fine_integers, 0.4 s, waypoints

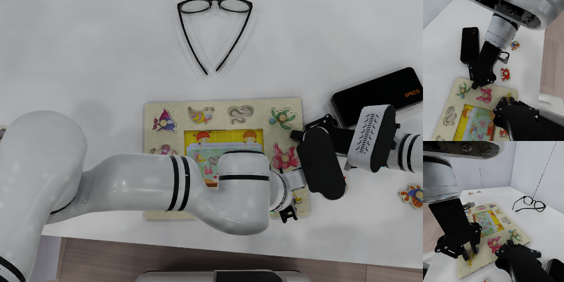R 353 -120 21, 27 73 -63, 94 -35 0, 0. L 243 -102 27, 7 -28 -96, -97 -26 1, 16. Camera 151 2 852, 23 4 -97, 1 -100 -4
35344,-12020,2054,-20214,-14086,-9671,0,24266,-10177,2654,23326,-17897,3342,1622

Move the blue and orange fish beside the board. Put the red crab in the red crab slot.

33806,-17511,4785,-21248,-14577,-8634,2500,25140,-13587,4853,21367,-17145,5898,2446
